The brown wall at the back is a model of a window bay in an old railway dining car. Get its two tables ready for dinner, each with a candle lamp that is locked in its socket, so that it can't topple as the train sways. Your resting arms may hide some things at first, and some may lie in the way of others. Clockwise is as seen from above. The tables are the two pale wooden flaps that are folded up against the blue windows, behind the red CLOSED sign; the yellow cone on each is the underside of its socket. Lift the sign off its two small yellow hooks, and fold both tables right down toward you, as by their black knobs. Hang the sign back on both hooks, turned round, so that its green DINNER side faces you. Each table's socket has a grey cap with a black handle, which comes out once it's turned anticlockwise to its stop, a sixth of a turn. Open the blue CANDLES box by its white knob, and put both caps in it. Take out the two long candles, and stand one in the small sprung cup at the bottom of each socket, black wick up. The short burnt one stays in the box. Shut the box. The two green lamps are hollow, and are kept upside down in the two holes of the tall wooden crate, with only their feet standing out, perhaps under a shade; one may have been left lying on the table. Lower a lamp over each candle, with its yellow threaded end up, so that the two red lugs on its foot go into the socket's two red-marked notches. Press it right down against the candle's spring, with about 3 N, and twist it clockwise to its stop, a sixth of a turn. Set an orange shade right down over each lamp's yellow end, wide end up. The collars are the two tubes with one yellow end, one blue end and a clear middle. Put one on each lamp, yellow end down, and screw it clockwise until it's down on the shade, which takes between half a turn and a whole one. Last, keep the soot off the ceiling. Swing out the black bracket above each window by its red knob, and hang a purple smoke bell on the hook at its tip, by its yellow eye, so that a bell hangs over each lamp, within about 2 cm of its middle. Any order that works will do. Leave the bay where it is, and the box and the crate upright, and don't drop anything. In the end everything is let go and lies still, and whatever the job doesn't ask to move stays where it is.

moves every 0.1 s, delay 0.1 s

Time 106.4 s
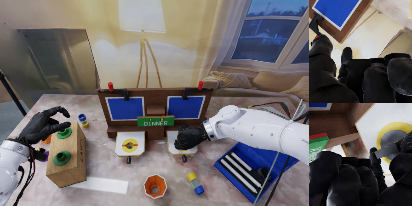C544 R531660351497594533600500508035e591572282 L424613343592499538462500592024e397606212

hold
R500497501
R500494501
R500491501
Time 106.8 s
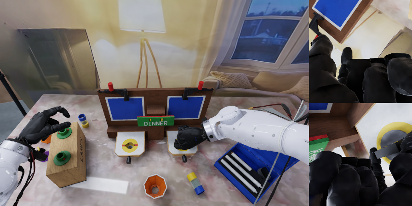C544 R531660351498594533600500506035e592571281 L424613343592499538462500592024e397606212

R500490501
R500493501
R500496501
hold
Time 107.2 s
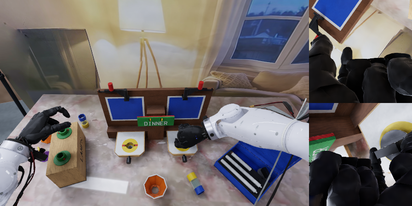C544 R531657351498594533600500506035e593570281 L424613343592499538462500592024e397606212

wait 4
R504491501500503500490
R508482501500505500490
R517478501501509501490
R522480500501512501490
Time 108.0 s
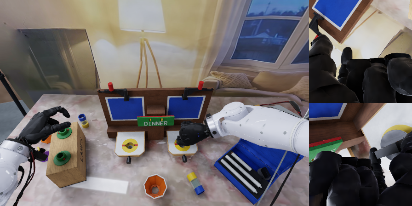C544 R534653352500594534600500500035e597567278 L424613343592499538462500592024e397606212

R528486495500515500490
R529488493501517500490
R529493491501517500490
R528497490501516500490
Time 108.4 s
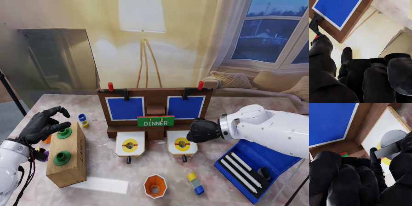C544 R546647351508593534597500476035e607563269 L424613343592499538462500592024e397606212

R528500491500516500490
R529502493500517500490
R530504494500517500490
R531504494500517500490
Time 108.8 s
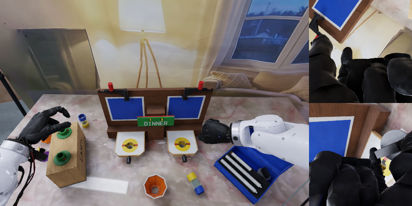C544 R558647349518593532588500453035e614562258 L424613343592499538462500592024e397606212

R530502491500517499490e512503475
R528500488501517499490e511502474
R526499485501517500490
R525499484500517499490
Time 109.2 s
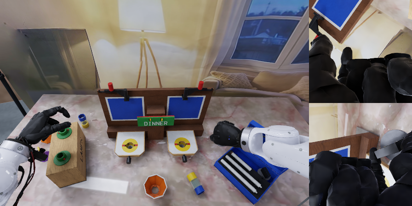C544 R572647345527592528573500431035e618562249 L424613343592499538462500592024e397606212

R528502489500516500490
R531505494501515501490
R522505497500510500490
R521510497499508501490
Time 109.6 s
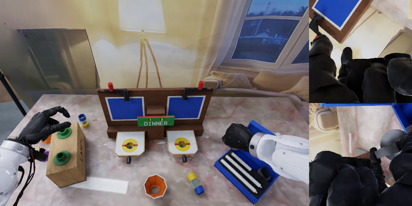C544 R583647342533592522555500417035e620562243 L424613343592499538462500592024e397606212

R525514499499509502490
R529516499499509502490
R516511498499505501490
R512511496498503501490
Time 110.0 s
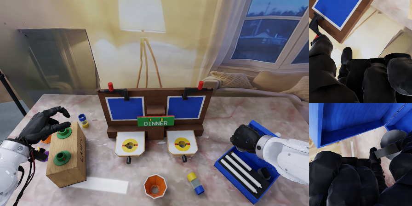C544 R592650342533593518545501411035e620562242 L424613343592499538462500592024e397606212

R512512496498504501490
R513512496499504501490
R509510496499503501490
R507509497
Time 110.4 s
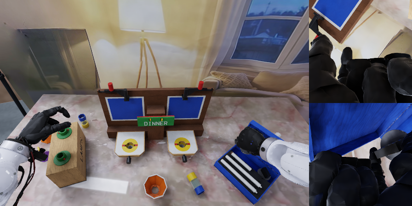C544 R598654341532593515540501408035e620563242 L424613343592499538462500592024e397606212

R505508498499501501490
R504508498499502501490
R504507497
R504507497499501500490
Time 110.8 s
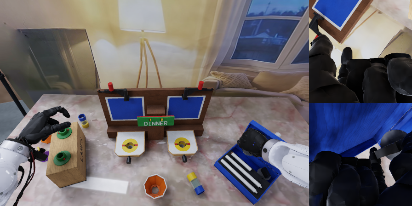C544 R601656341532594514537501407035e620563242 L424613343592499538462500592024e397606212

R504507497499501501490
R501505498
R499504498
R498503499
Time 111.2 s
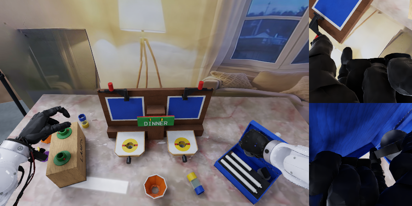C544 R602657340532594513536501407035e620563242 L424613343592499538462500592024e397606212

R498503499
R497503498
R497502498
R498502499
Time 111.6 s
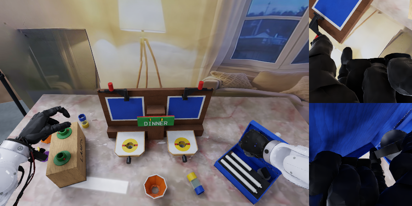C544 R602657340531594513536501407035e620563242 L424613343592499538462500592024e397606212

hold
hold
hold
hold
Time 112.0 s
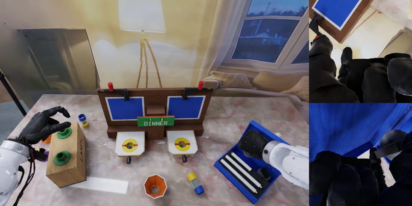C544 R602658340531594513536500407035e620564242 L424613343592499538462500592024e397606212

R501508500
R501516500
R501520498
R500518498
R500514499
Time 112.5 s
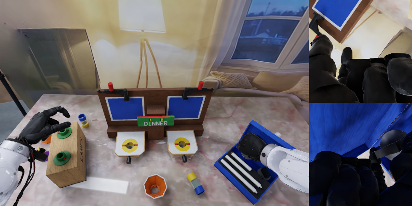C544 R602663340531594513536501407034e619566245 L424613343592499538462500592024e397606212

R500511500
R500508500
R500507500
R500507500
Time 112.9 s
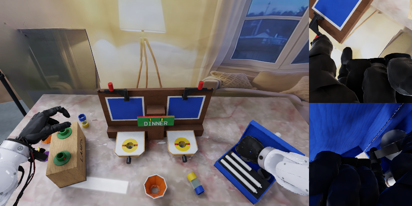C544 R602667340531594513536501407034e618567247 L424613343592499538462500592024e397606212

R500508500
R500508499
R500505499499501499514
R500502500499501499514
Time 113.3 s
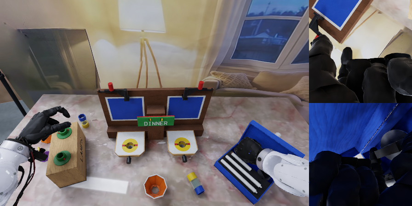C544 R602670340532594512536500407034e617569248 L424613343592499538462500592024e397606212

R499500501500500500512
hold
hold
hold
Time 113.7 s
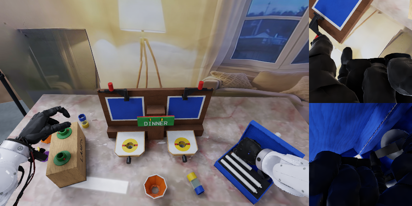C544 R602670340532594512536500407042e617569248 L424613343592499538462500592024e397606212

hold
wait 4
R500492497
R500484494
R501472491
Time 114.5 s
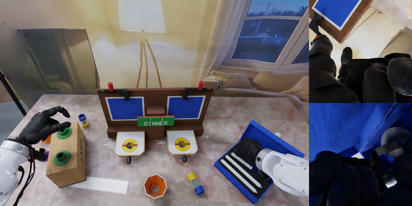C544 R601669339532594512536499407042e618568247 L424613343592499538462500592024e397606212

R500464490
R485470495503505504496
R471480500504510509500
R472490499502507508500
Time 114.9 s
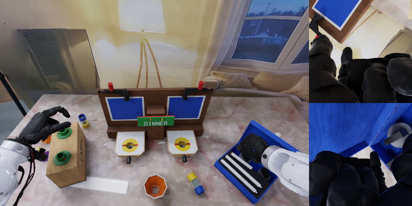C544 R598658336529595512530503405042e621563240 L424613343592499538462500592024e397606212

R477494496503508508500
R476495494504512510500
R477499490503512512491
R482501489504512513491
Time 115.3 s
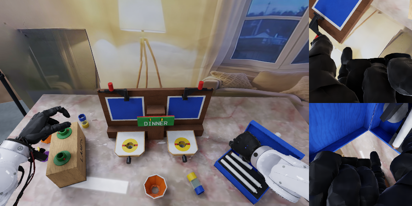C544 R588655335518597514514511402038e620564240 L424613343592499538462500592024e397606212

R491504487504513512494
R494505486504513513500
R498505487503513513495
R501504488503512513500
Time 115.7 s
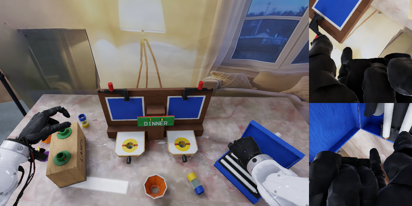C544 R584655331502598519492519402027e620565240 L424613343592499538462500592024e397606212

R502502489503512513494
R503501489503513513500
R501499490503512514495
R501499491503511514500
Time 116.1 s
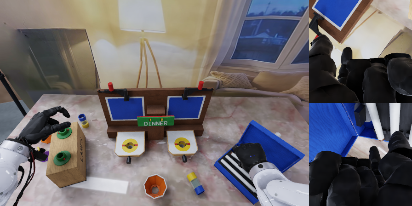C544 R584656327486596525470520407018e621567238 L424613343592499538462500592024e397606212

R502500490503512513500
R501501489503512513500
R501503488504512513500
R502504488504512513500
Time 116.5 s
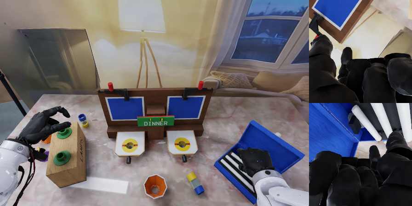C544 R584656324472590535450518415016e621568236 L424613343592499538462500592024e397606212

R502505486504512512500
R500504488504511511500e499509492
R499504491502507507500e499507493
R501503492501507507500
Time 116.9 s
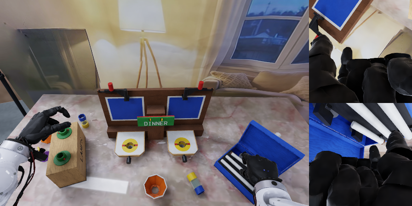C544 R585657320465582546434514426016e620570234 L424613343592499538462500592024e397606212

R501501492502508509500
R500500493502508509500
R500501493502509510500
R500499493503510511500
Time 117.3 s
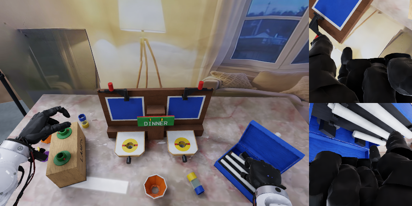C544 R586657317462576553425507435016e620572232 L424613343592499538462500592024e397606212

R500499494502507508500
R499500497501502504500
hold
hold
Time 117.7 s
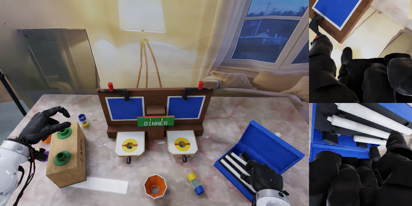C544 R586657315459570558419501441016e620573232 L424613343592499538462500592024e397606212

hold
hold
R501511500
R501522499
R500525498
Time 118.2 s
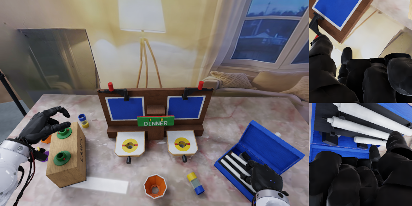C544 R586659316459570558419502441016e620574232 L424613343592499538462500592024e397606212

R500523498
R500516499
R500512498
R500506499
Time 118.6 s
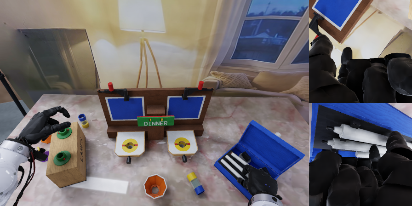C544 R586667315459570558419501441016e618579234 L424613343592499538462500592024e397606212

R499503499
R500502499499500499485
R500502499499500499485
R501503498499501500493
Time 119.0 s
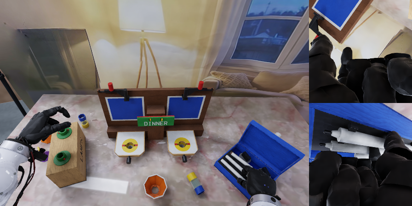C544 R586667316459570558420502441010e617580234 L424613343592499538462500592024e397606212

R502503498499501500493
R502503498499500500493
R501499498
R501495498
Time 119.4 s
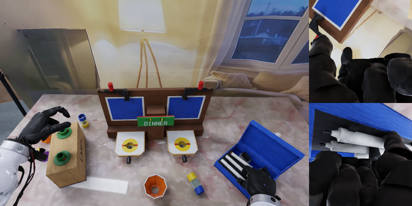C544 R586667316459570558419502441010e618579234 L424613343592499538462500592024e397606212

R501484499
R500474501
R499481502
R499492502
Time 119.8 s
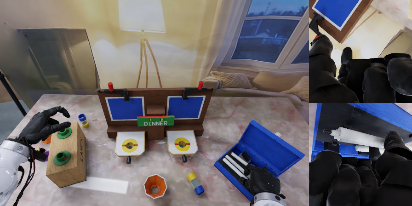C544 R586662315459571557419501441010e619576233 L424613343592499538462500592024e397606212

hold
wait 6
R497497504501496497493
R494494508503492494493
R493493510503489491493
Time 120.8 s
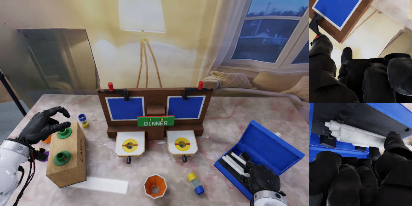C544 R585659316458571557422504438010e619575233 L424613343592499538462500592024e397606212

R492493510503488490493
R491492511504487489493
R490492511503486489493
R488493511503486489493
